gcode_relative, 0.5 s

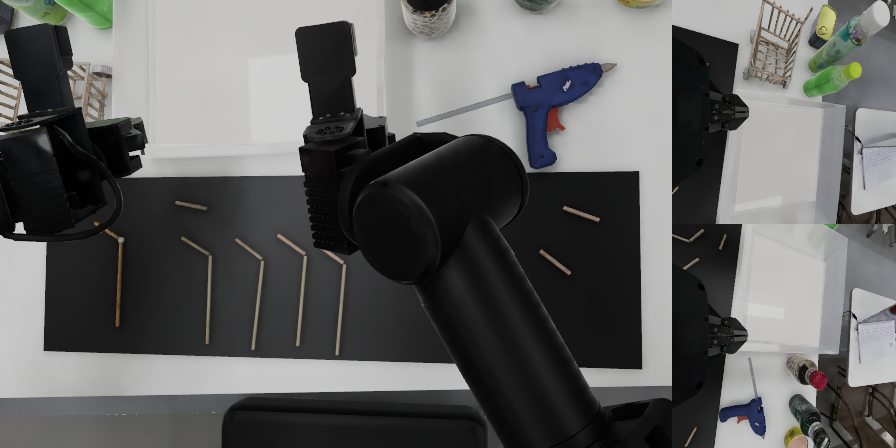R 589 -115 127, 42 3 -91, 8 -100 0, 3. L 597 148 123, 38 2 -93, 8 -100 1, 3. Camera 444 -207 862, 5 16 -99, -1 -99 -16

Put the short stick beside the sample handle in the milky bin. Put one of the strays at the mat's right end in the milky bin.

T1 G91 G1 X38.0 Y25.3 Z-47.8 A0.0 B-1.7 C-3.3 S0.0
T2 G91 G1 X25.9 Y-14.3 Z-56.7 A0.2 B-0.9 C-3.3 S0.0
